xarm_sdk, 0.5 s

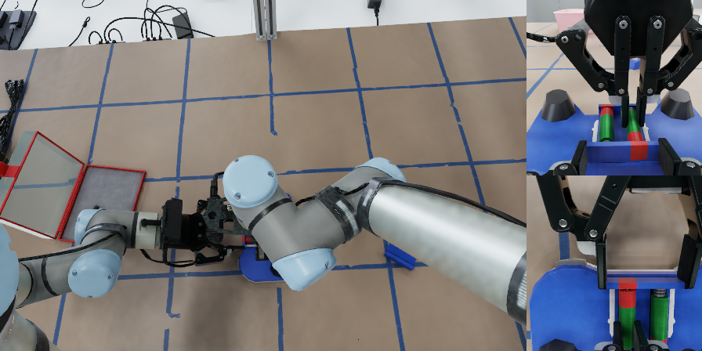R 376 26 55, 0 0 -100, 100 1 0, 13. L 388 76 50, 0 -95 -31, -100 0 0, 62. Camera 171 -12 823, 42 4 -91, -3 -100 -6
right.set_servo_cartesian([375.6, 26.3, 55.4, -179.9, 0.0, 90.5])
right.set_gripper_position(127)
left.set_servo_cartesian([388.2, 75.6, 50.3, 179.6, -71.8, -89.4])
left.set_gripper_position(601)

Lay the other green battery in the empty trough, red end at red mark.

right.set_servo_cartesian([373.8, 20.1, 72.7, -180.0, 0.4, 90.5])
right.set_gripper_position(250)
left.set_servo_cartesian([388.1, 75.6, 50.4, 179.6, -71.9, -89.4])
left.set_gripper_position(217)
